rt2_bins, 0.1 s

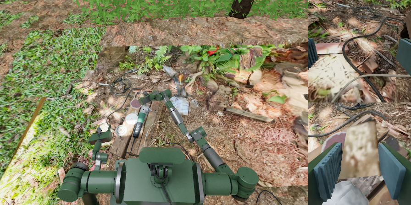R 693 110 111, 53 41 -74, 60 -80 -1, 38. L 468 408 13, 93 0 -37, 11 -96 27, 86. Camera -158 40 1267, 57 -1 -82, 1 -100 2

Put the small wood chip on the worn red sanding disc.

0 127 134 127 127 128 133 255 128 128 128 128 128 128 3
